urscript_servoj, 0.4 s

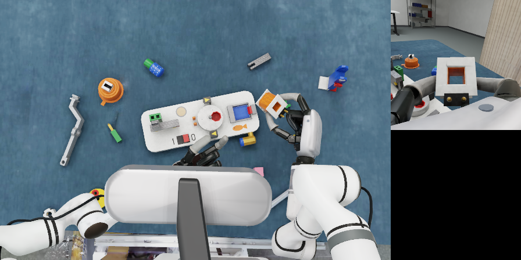R joints 77 -118 -25 -95 9 124 58, 399 -142 190, 62 78 -5, 78 -61 12, 38, tips -2 90 129, -16 123 152, -14 79 81, -30 80 71, -46 83 61. L joints -21 -92 -25 -108 109 11 205, 315 -1 232, 78 -41 47, 12 -64 -76, 51, tips 2 83 132, 19 130 150, 18 80 82, 34 81 71, 54 79 71. Camera 199 41 1120, 15 0 -99, 1 -100 0
servoj([1.3364, -2.0618, -0.4341, -1.6650, 0.1643, 2.1687, 1.0134]) # right
rq_move(156) # right
set_thumb([-0.002, 0.090, 0.129]) # right
set_index([-0.016, 0.123, 0.152]) # right
set_middle([-0.014, 0.079, 0.081]) # right
set_ring([-0.030, 0.080, 0.071]) # right
set_little([-0.046, 0.083, 0.061]) # right
servoj([-0.3665, -1.6112, -0.4421, -1.8885, 1.9002, 0.1911, 3.5738]) # left
rq_move(118) # left
set_thumb([0.002, 0.083, 0.132]) # left
set_index([0.019, 0.130, 0.150]) # left
set_middle([0.018, 0.080, 0.082]) # left
set_ring([0.034, 0.081, 0.071]) # left
set_little([0.054, 0.079, 0.071]) # left

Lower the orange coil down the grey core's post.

servoj([1.5343, -2.2123, -0.6522, -1.6302, 0.3758, 2.2235, 1.3222]) # right
rq_move(255) # right
set_thumb([-0.002, 0.090, 0.130]) # right
servoj([-0.3665, -1.6123, -0.4457, -1.8881, 1.8994, 0.1871, 3.5762]) # left
rq_move(102) # left
set_thumb([0.002, 0.084, 0.132]) # left
